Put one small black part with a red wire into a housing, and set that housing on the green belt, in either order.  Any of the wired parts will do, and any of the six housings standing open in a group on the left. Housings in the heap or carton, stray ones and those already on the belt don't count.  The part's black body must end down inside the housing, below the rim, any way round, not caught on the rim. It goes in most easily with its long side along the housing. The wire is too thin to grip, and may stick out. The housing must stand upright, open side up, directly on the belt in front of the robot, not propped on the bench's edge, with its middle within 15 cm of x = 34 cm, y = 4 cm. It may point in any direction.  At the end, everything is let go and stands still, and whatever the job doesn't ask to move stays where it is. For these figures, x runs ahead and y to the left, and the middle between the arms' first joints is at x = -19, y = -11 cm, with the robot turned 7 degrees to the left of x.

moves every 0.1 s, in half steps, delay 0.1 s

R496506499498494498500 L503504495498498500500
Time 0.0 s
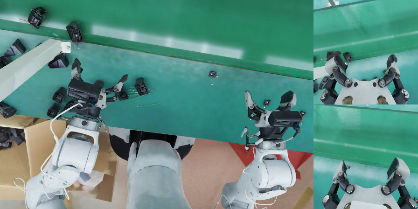C620 R584651177501559581600499500121e582644055 L464648197524562575595502468120e405629086

R489512498495488495500 L506506489498496500500
R485522497490478492489 L514512479496494499494
R477528497488470490489 L518518472491490498494
R478530494485468489485 L523522462489488498491
R478530494485468489491 L526522460489488498494
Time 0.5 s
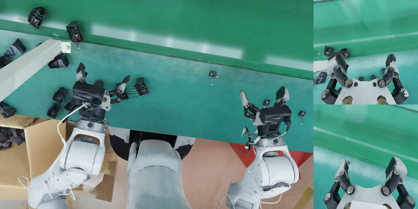C620 R579656176488566574598494521108e588642057 L466651192518565574597501476113e407631085

R479530496487468486487 L529526455487486499490
R479530496487468486491 L529528455487486499493
R476530495485468489487 L532526456489486498490
R479530496485470489492e546480531 L530524457489486498494
R477530497487468488488e546476533 L531526454487486499491
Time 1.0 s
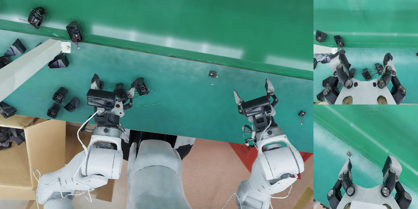C620 R573664174476576560587489548089e596639063 L472658181508572568599499489099e414634083

R478530494487466486491 L532526456487486499494
R478530494485468487487 L532524456489486498490
R479530496485470489491 L530526457489486498493e565524461
R479530498487468488487e534474544 L529528455487486499490e577524449
R479530496487468488491e537468547 L528532451485484497493
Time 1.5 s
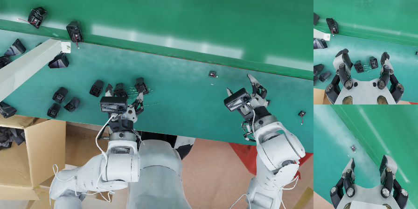C620 R566672173469585542568489573072e602635072 L478664171499578562600499503085e425638078

R481530496487468486488 L529530453487486497490
R479530496485468487492 L529530453487486499494e573506448
R477528497485468489487e514472554 L528534457487486499491e586502441
R477524499488470490491e520468553 L528538459485486497494
R492516500492480491495 L515524476492490500500
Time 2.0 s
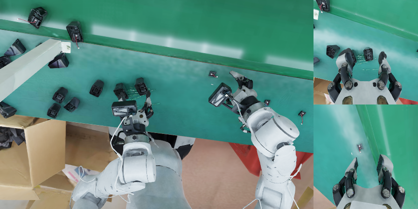C620 R561679171468592524546493588055e606630082 L483671161493584554599499515073e439640068

R492514500494484493491 L515520485494492499493e556492467
R494510499497490495492e509484521 L509514492496494499494e537496480
R489512498495488497495e512478526 L510518488493494497500
R494512499493486495500 L507516492494494499500
R494512499493488495500 L510516492496494499500
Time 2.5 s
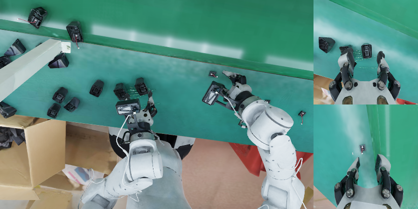C620 R559683170471595514532496595046e609625090 L486676158489587549598500522065e447639065

R494504501497494497493e506484517 L507508496498496500495e500502508
R494506499497492497493e512478518 L506508499498498500495
R498508498497490495495 L504508501498496500500
R496510499495488495500 L506512499
R491510498495488497500e505478525 L508512498496496499500
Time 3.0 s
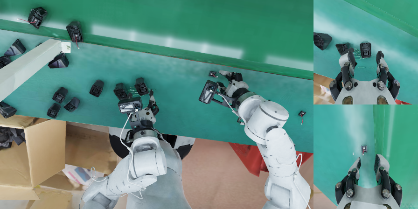C620 R558685170473596508524498597039e609622095 L487679157488588546597500526061e449639066

R490508500495490497500e508470529 L508512498496496499500
R500504502497494497500 L504506501
R503502503
hold
hold
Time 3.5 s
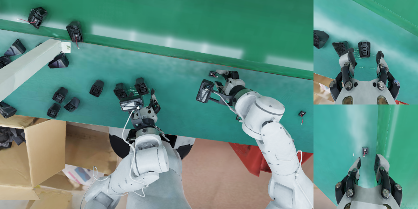C620 R556686170474596505520500598039e609619098 L488680157487589544596500527061e450639066

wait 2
R491510496 L498514500500498500500
R480520494500502500500 L494528501
R478526490500504500495 L493540504500498502500
R482526492500502500495e504490509 L489546506
R491522494e507482513 L493538506e512496489
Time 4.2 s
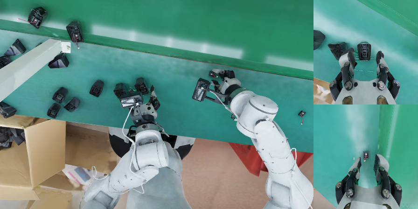C620 R552690169473596506521500598035e608620098 L488687158487588545596500529061e450639066

R502516500 L493526506e516496488
R505510503 L500516498
R500506500 L498510498
R498502500500500500466 L500504498498500498460
R498500498500500500466e503492505 L500504498498500498460
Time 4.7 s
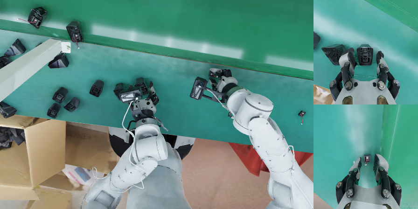C620 R552692169474596506521499598023e609618100 L487690159486588545596501529049e451639065

R498500498500500500478e503492505 L502502498500500500470
R502500500500500500487 L502500500500500500483
R502500502500502500487 L502500500500502500483
R502500502500502500487 L502500498500502500483
R502484502 L502486502
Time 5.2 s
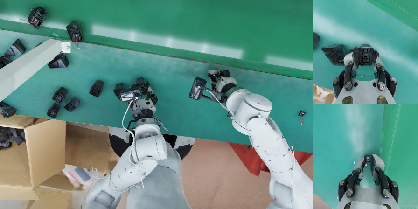C620 R552692169474596506521499598014e609617100 L487690159486588544596500529037e451639066

R501466504 L505470505
R501472506e508486507 L506476507e495504515
R499472506 L508474509
R501466504 L504470507
R501474506 L506476507
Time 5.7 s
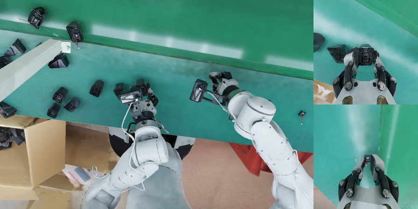C620 R551686169474596506521500598014e610615101 L487685160486589544596501529037e451640067

R503490505e506488507 L507490503
Re505490505
hold
hold
hold
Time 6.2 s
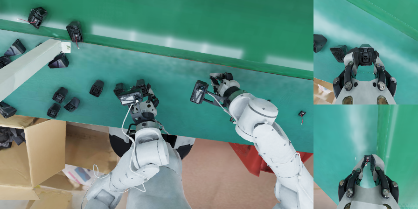C620 R551684170474596506521499598014e611613102 L488683161486588545596501529037e451640068

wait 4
R498498502500508500490 L503500505500508500490
R497496505500514502490 L507498513502514500490
R495496507500516502490 L509496525504526501490e495502503
R497498507500518502490 L513494530504536501490e497500503
R495498507502520502490 L513496532504536501490
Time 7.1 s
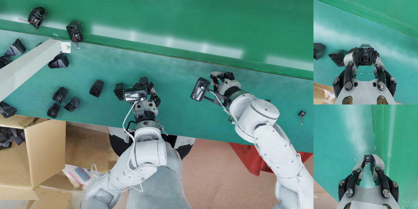C620 R551683172474596510532499595014e612613102 L490682164493588547599500513037e450640070

R493498506503520503490 L513496534506536501490
R495500505500518502490e506494499 L519498551504522501490
R497500505500516502490e505492503 L524500562502506502490
R499496506502514502490 L533500569e543500558
R499496506502516502490 L535502566e543498558
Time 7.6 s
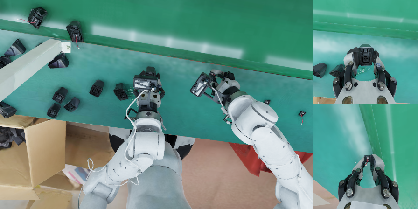C620 R550683174474595515547498588014e612613102 L496682175503587550600500494037e451641079

R497498505500516502490 L535504568
R495500505500514502490 L535506568
R495500503500508502490 L522504546
R492500502500510502490 L522504546
R495498503502514502490 L528508555
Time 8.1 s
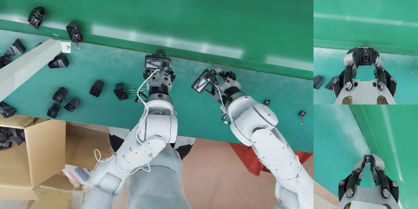C620 R550682175475595520558498582014e612613101 L504683189503586550600501493037e459639092

R493498504502514502490e500496502 L535506568e514480575
R494500501500508502490e501494506 L522506546e498486558
R499500504500510500490 L514516546
R498498509502516500490 L521534549
R493496506502516502490 L525534550
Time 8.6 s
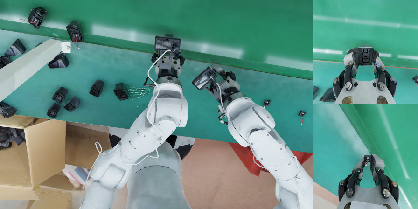C620 R550682177477594524567498574014e612613101 L511686202503586551600500494037e463636105

R491498504501518504490 L517530533e507482541
R491498506501522504490 L508530517e494488530
R490498508503524503490 L496524511
R488498509503524503490 L495516505
R487498507501524504490 L497506503500502500518
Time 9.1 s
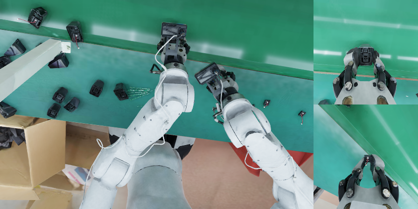C620 R549681179480593530581498559014e611615101 L515692208503586550600500494037e465632113

R487498507501526504490 L496504501500502500518
R489498506503524503490 L494500501500500500515
R489498506503522503490 L494500501e482500512
R487498507503524503490 L494478489504500501500e469508500
R485498507501524504490 L490456482509502502500
